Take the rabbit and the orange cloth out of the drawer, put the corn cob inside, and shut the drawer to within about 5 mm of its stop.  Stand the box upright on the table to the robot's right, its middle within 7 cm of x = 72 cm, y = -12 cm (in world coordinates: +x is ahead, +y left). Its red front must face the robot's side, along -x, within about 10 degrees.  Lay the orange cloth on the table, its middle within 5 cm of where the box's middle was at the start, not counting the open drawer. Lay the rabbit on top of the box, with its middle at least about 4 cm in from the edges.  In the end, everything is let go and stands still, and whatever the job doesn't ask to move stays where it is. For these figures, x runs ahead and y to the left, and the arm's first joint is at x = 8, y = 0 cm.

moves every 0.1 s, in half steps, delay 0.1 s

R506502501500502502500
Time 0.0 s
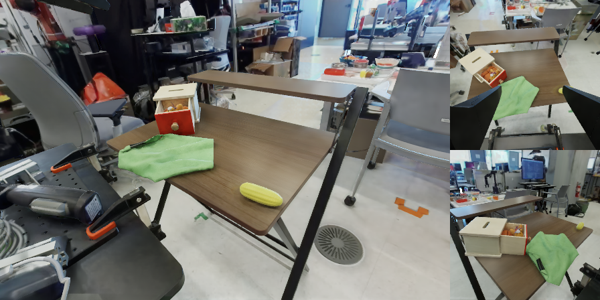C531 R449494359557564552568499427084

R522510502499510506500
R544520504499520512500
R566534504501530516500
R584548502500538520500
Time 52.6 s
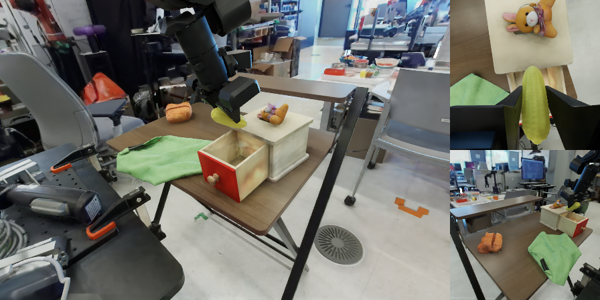C531 R501547357527595514553497415027

R486492457494502518490
R490496475497500510490
R497496492500500504504
hold
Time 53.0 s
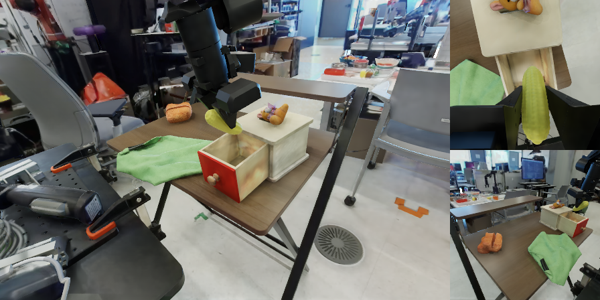C531 R499546351519597512552500415027

R502498500500500500490
hold
R500498500500500498504
hold
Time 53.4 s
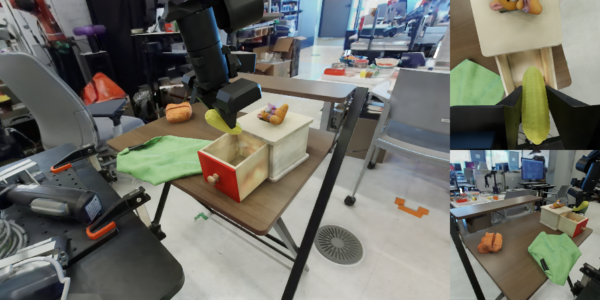C531 R499546351519597512552500415027

R500500500500500500490
hold
hold
R500502500500500500504
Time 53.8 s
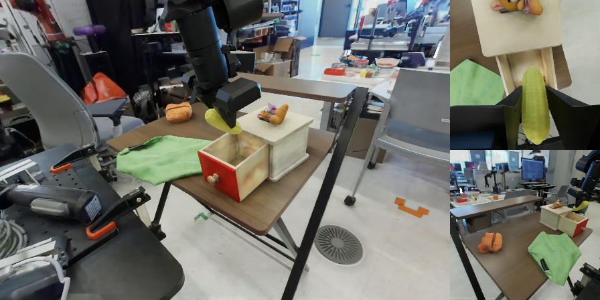C531 R499546352520597512552500415027

hold
R500500500500500500490
hold
R502512502500500500504
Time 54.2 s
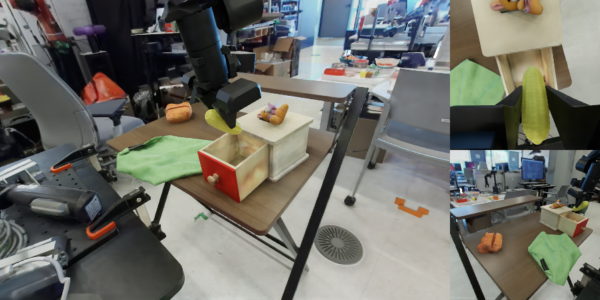C531 R499546352520597512552500415027

R506520505
R506530505500498500490
R502520504
R504520504500500500504
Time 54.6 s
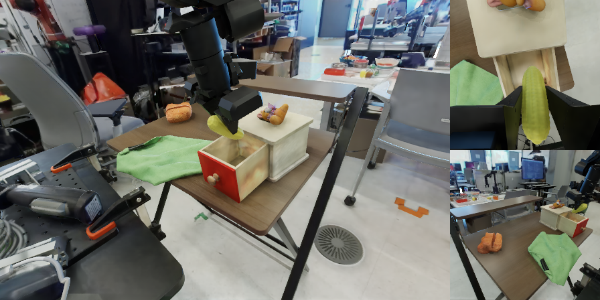C531 R500550352520597512553500415027

R506522505
R508530505500500500490
R505532507
R505530507500498500504
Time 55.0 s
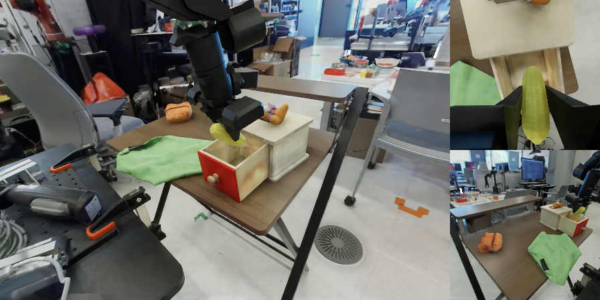C531 R501555353520597513553500415027

R506528505
R506528505500500500490
R507530507
R507528507500500500504
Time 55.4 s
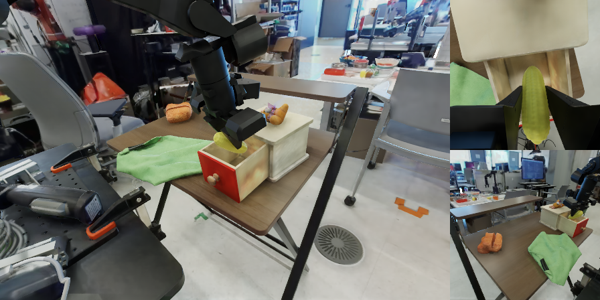C531 R502560354520597513553500415027

R506528505
R505528507500500500490
R507528507
R504520504500500500504
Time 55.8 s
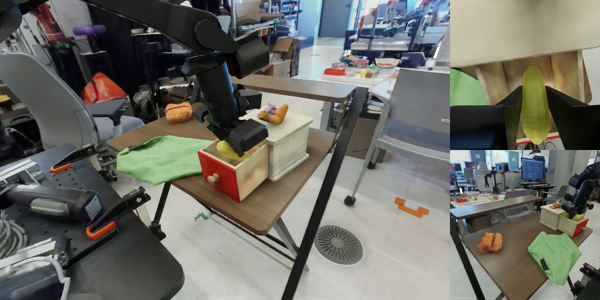C531 R503566355519597513554500416027

R506520503
R506524505500500500490
R508530505
R506518505500500500504
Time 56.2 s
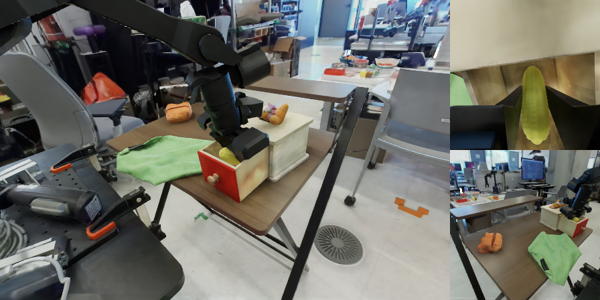C531 R504572356519597513554500416027

R504508502
R502504502500500500490
R504502500500500498514
R502502502500500500512
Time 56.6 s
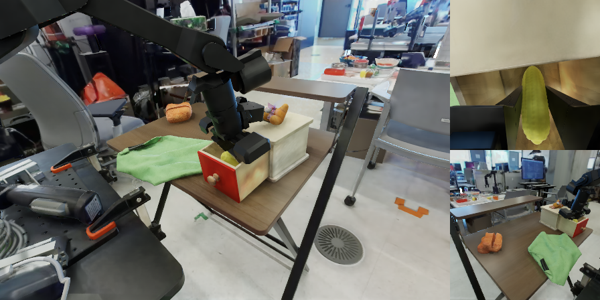C531 R504573357519597513554500416029

R500502500500500500509
hold
hold
hold
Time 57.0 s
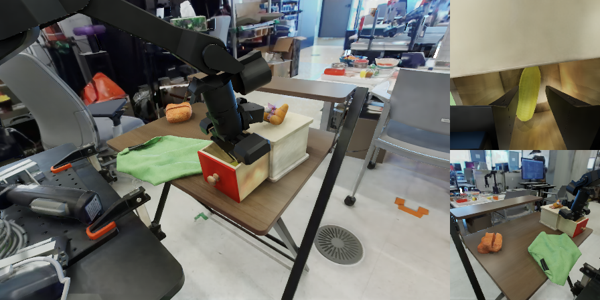C531 R504573357519597513554500416036

hold
R493476493
R485452487
R476434478507494489494
R471430469514488479494
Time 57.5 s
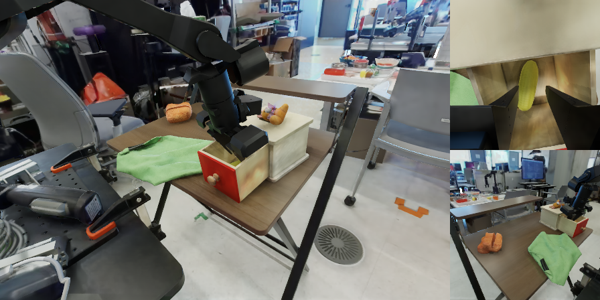C531 R501565354522597514554500416035

R463440467518484474485
R461448464521482472494
R465466469518484476487
R470474473514486481500
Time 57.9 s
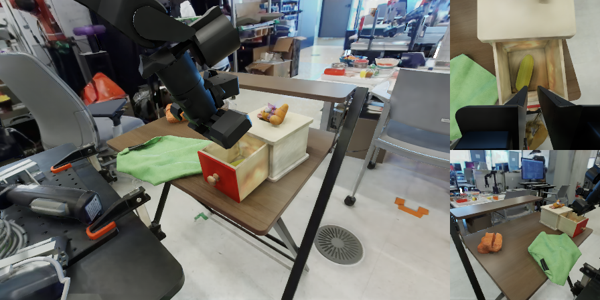C531 R495556348535589529563501422016

R483484486507494491495
R492496495502498498505
hold
hold
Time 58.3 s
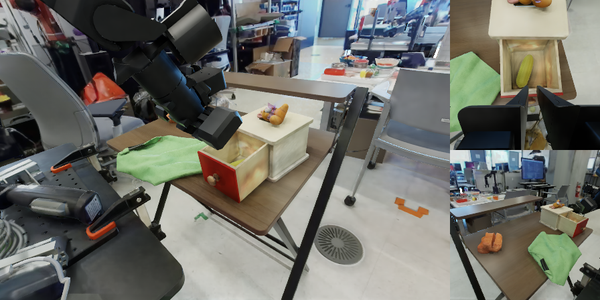C531 R493553346539585535566500425012

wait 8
R495510493505500494500
R489516491507500491500
R483522488509500491500
R489522489507500493489
R493526493505500494489
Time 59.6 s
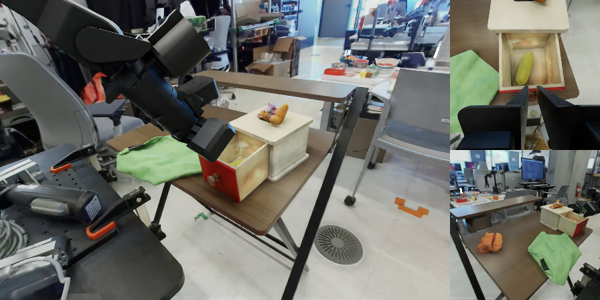C531 R490557344544581539566501425000

R493528493503500494500
R493528493505500494500
R492528495504498496500
R493528493504500496500
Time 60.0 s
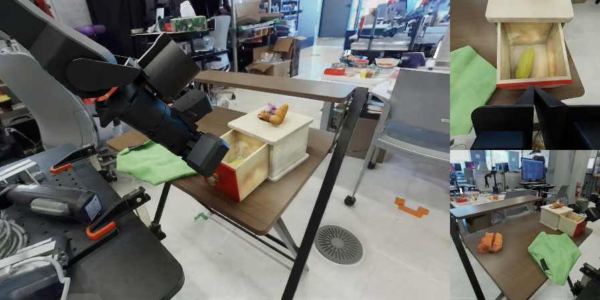C531 R489562343546578541566501425000

R494520495
R507510507
R519502516
R524498522
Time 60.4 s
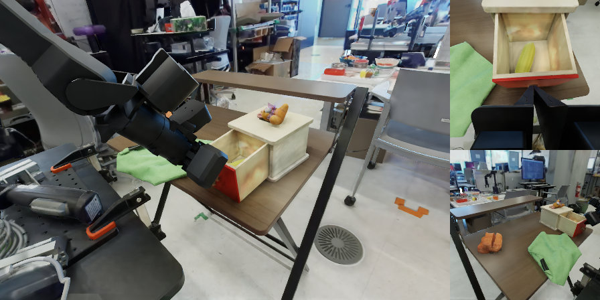C531 R489565343547577542566501425000

R522500520
R524500520
R522500520
R522500520
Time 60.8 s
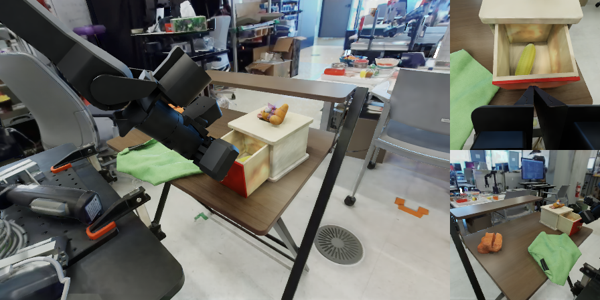C531 R494565347547577542566500425000

R519500516
R519500516
R520498518
R522496520
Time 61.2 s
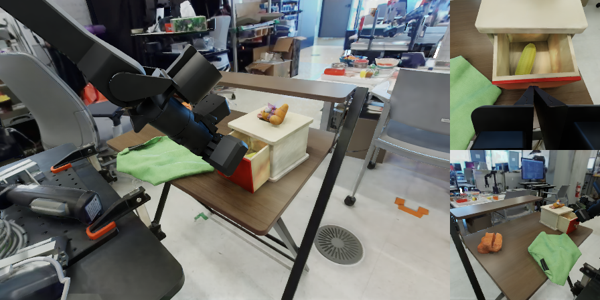C531 R498565351547578542566500425000

R522498520
R524498518
R524496520
R522498520
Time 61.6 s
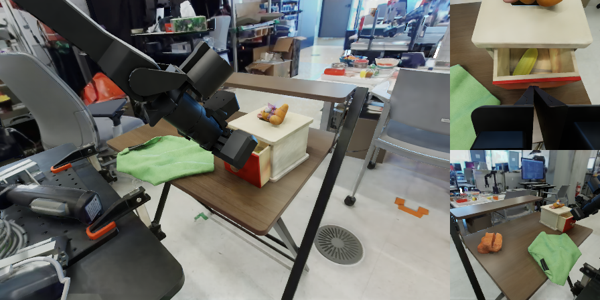C531 R502565355547578542566500425000

R520496518
R521496516
R523496516
R522498520502500498500
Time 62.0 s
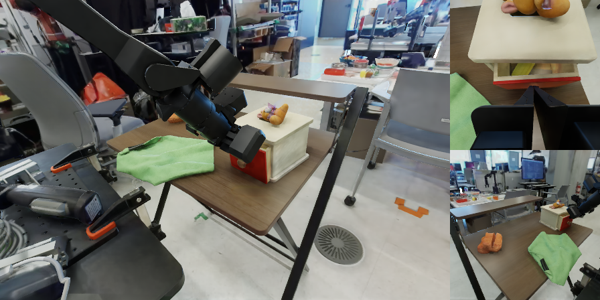C531 R506565358547578542566500425000

R522498520
R515498513
R507498507
R506498505
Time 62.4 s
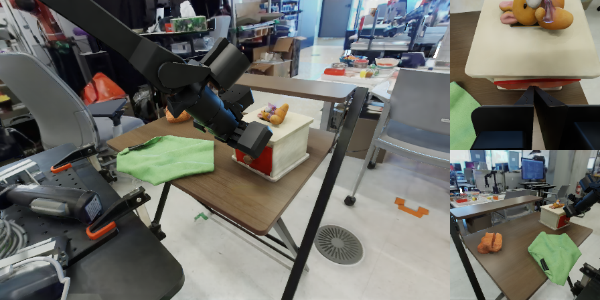C531 R509565361547577542566501425000

R504500504
R504498502
R491488491498500500514
R480474482500500500506
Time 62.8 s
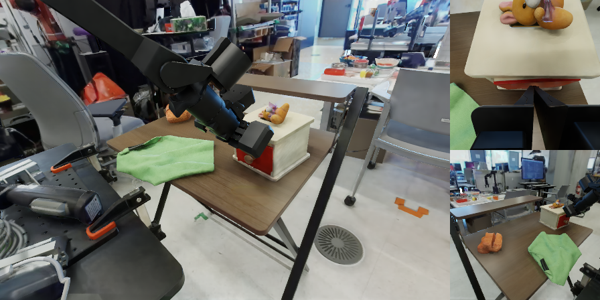C531 R509564361547577542566501425001

R466452471500500500528
R461436466500500500519
R461424466500500500540
R461422466500500500535
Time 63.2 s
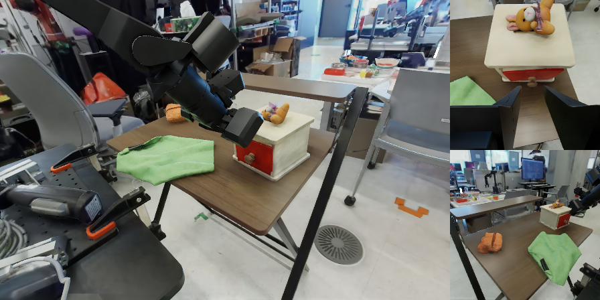C531 R503554356548577542566501425035

R468434473500500500540
R474450478498500500526
R485474487498500500513
R494492495
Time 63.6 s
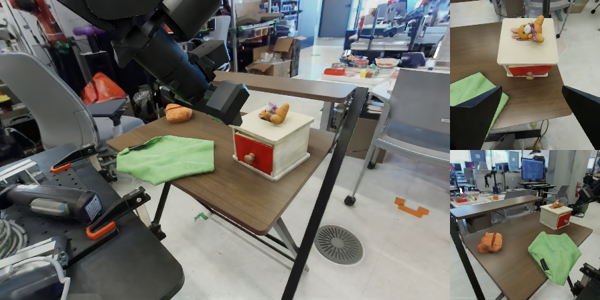C531 R498542351548577542566501425084

hold
hold
hold
hold
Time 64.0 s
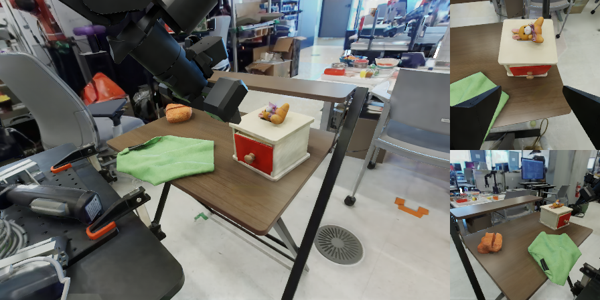C531 R497541351548577542566500425085

hold
hold
hold
hold
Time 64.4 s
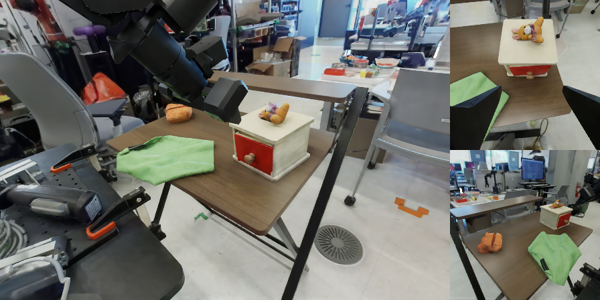C531 R497541351548577542566500425085

hold
hold
hold
hold
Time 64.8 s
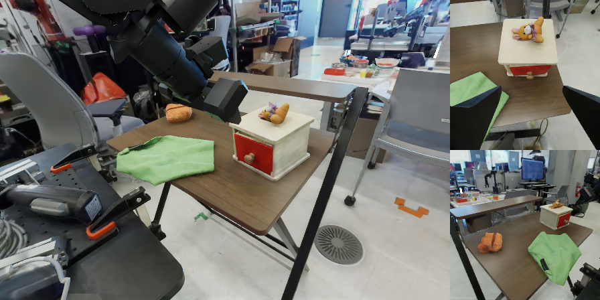C531 R497541351548577542566500425085

done
